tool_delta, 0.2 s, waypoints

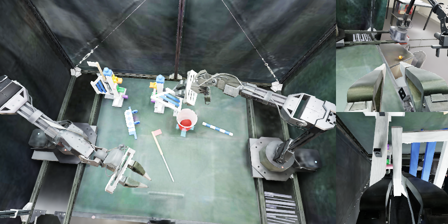R 38 772 449, -66 73 17, -16 9 -98, 12. L -60 693 58, 89 17 -42, -37 -23 -90, 22. Camera 984, 1 91 42, 100 -1 0

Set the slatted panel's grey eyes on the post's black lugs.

R478525511501488501488 L512495506505511497499
